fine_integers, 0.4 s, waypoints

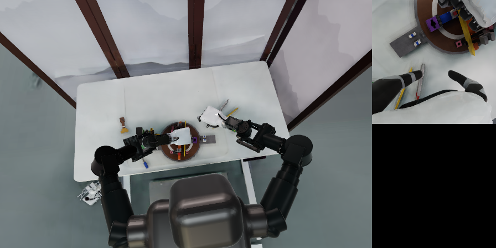R 455 -91 154, 1 18 -98, 51 84 16, 36, tips -31 127 185, -37 178 193, -34 130 137, -57 133 135, -75 133 133. L 393 13 72, 1 -2 -100, -8 -100 2, 5, tips 45 135 178, 51 158 186, 48 129 136, 70 130 131, 89 132 128. Camera 40 19 1244, 36 -2 -93, -8 -100 -2
45465,-9076,15447,-8223,-29810,-2819,3617,-3139,12712,18515,-3658,17805,19274,-3436,13029,13714,-5705,13260,13540,-7538,13263,13332,39306,1255,7152,31224,-1248,143,464,4464,13513,17813,5109,15824,18566,4791,12907,13563,6956,13015,13108,8860,13211,12809

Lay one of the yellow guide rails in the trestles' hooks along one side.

45450,-9052,15431,-8209,-29816,-2819,4020,-3109,12811,18473,-3642,17702,19262,-3436,13029,13714,-5705,13260,13540,-7538,13263,13332,39256,1180,6699,31128,-1200,279,0,4486,13453,17849,5122,15870,18587,4791,12907,13563,6949,13018,13090,8860,13211,12809
